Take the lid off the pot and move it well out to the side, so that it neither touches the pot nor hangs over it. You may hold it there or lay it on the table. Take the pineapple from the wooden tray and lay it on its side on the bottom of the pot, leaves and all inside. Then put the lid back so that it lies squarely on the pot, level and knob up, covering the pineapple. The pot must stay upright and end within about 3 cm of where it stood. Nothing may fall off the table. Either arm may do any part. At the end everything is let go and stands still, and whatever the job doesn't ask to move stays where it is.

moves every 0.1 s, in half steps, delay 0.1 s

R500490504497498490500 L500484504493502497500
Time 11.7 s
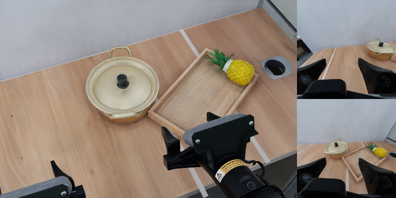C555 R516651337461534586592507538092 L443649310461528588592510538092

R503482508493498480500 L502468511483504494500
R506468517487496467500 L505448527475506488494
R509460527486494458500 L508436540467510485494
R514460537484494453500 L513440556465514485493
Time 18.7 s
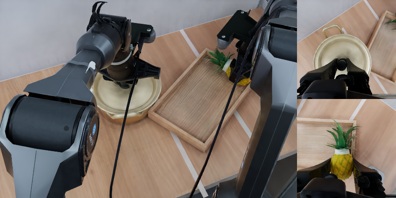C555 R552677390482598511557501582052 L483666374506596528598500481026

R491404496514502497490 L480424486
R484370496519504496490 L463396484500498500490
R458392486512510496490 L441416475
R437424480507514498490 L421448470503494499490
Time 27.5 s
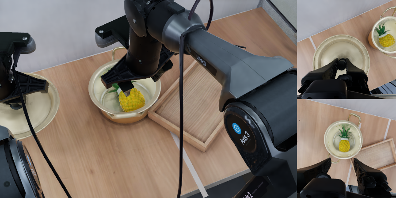C555 R492650360491598517584499554064 L430651350501596527600499498023

hold
R527500497499510502500 L527500513500502500490
R552498498500518500500 L555500523500506500490
R547498501502516501500 L554500522500506500490
R553496501502518501500 L558500526500508500490
R561496502502522501500 L563502530499508502490
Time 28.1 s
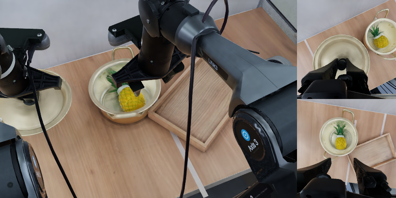C555 R499650359491598517588500548064 L438651353504596527600498494023

R574496502502526501500 L574502537499508502490
R555498502502520501500 L556500532499506502490
R555498502500522500500 L556500534499506502490
R558498500500524500500 L563500537500506504490
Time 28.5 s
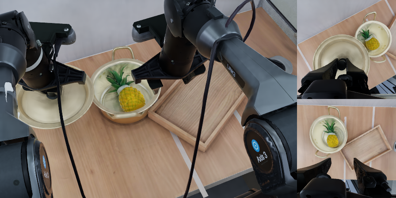C555 R508649359493598519593500537064 L449651357505596527599498490023

R568496502502528501500 L574502541500508504490
R551498500502520501500 L558502533499506502490
R551498500500522500500 L557500535499504502490
R556498500500524500500 L563500537501504503490
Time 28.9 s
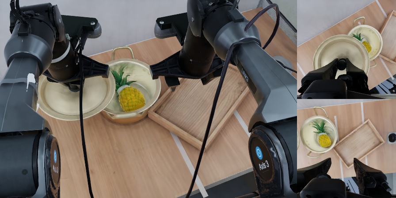C555 R518648359495598521597500525064 L459652362506596527599498486023

R564496501501528498500 L575502539501504503490
R549498500501522498500 L560502529
R552498498501522498500 L559504531499502504490
R562498500501526498500 L564504535499502504490
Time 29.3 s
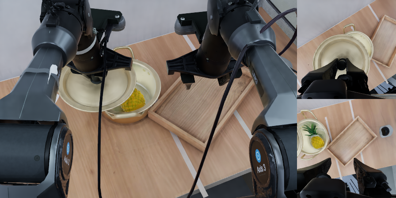C555 R527648359497598522599500512064 L471652368507596527599498483023

R570498501501530498500 L572504536499504504490
R579496500501534498500 L562526528
R586496499501536498500 L545546521
R571496499501530498500 L527546514
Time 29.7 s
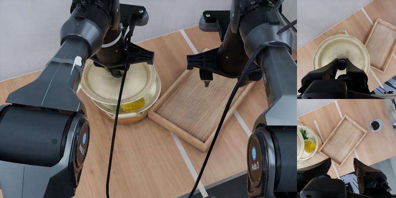C555 R537647359500598522600500497064 L481654372507596527598498481023

R564496501501526498500 L513548511
R561494502503526499500 L504550506
R546494503503518497500 L501552503
R528494506501510498500 L501552503
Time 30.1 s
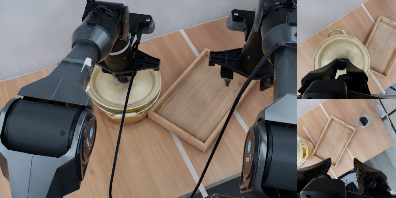C555 R548647358504598522598501480064 L483662374506596527598498482023

R512496507 L501542503
R510496508 L501532503
R506498507 L502524501
R506498507 L501522498
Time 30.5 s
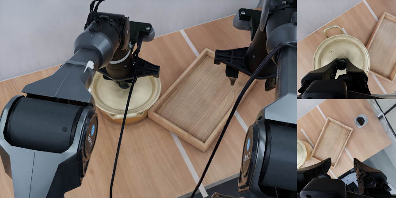C555 R549647358504597522598501479064 L483665374507596528598499482023

R506500507 L500522496
R506500507 L500522494
R506500507 L498520493495502502520
R506500507 L498520493495502502520
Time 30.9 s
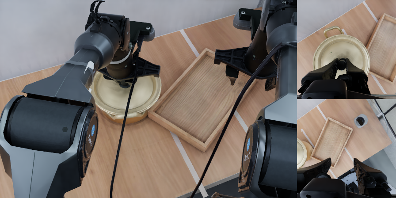C555 R549646358504597522598501479064 L483665375507595529598498482025

R506500507 L498520493494502504516
R506500507 L499516497
R505500504 L499514497
R504500501 L499512497
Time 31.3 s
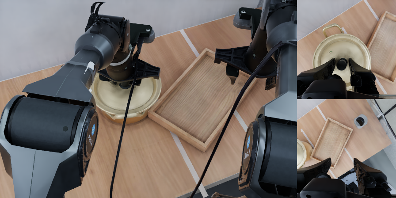C555 R549646359504597522598500479064 L483666374507596528598498482041

L499512497
L500494500
L499474502
L500458496
L497452490
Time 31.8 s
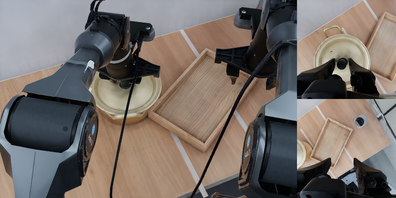C555 R549646359505597522598500479064 L483664374506596527598498482041

L497452486
L496456488
L497468492
L497474492
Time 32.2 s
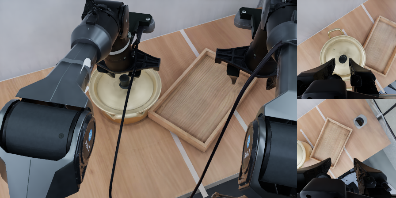C555 R549646359505597522598500479064 L483657372506596526598498482041

L497478492
L497478490
L497478490
L497478490
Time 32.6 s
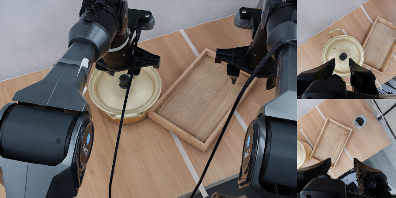C555 R549646359505597522598500479064 L483654371506596526598498482041

L497480492
L496484494
L497488497
L498492499
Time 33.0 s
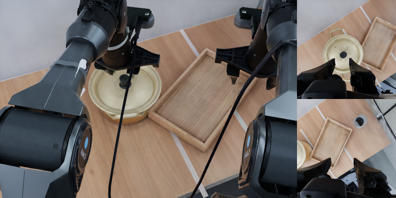C555 R549646359505597522598500479064 L483653370506596526598498482041

L498494499
L498494499
L497494501
L497494501
L497494501
L498496499
L498494499
L498496499
L498496499
L498496499
L497496501
L497496501
L497496501
L497496501
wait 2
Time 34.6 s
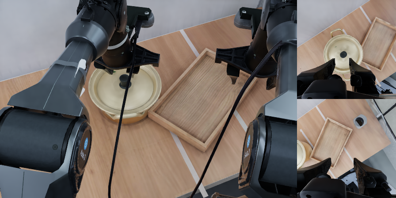C555 R549646359505597522598500479064 L483652370506596526598499482041

hold
hold
hold
hold
